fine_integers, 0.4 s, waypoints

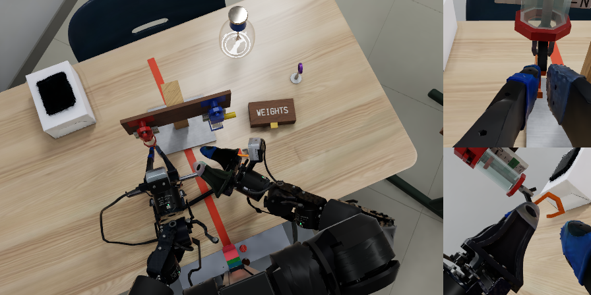R 280 -18 175, 75 64 15, 49 -39 -78, 70. L 342 69 144, 99 -10 -8, -10 -99 3, 5. Camera 76 21 1105, 21 -9 -97, -39 -92 0
27973,-1771,17470,-15315,1548,-12418,6979,34228,6905,14369,22414,-853,20674,507

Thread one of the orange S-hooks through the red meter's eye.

27958,-1759,17460,-15317,1547,-12412,6978,33997,7018,14190,22460,-861,20598,0
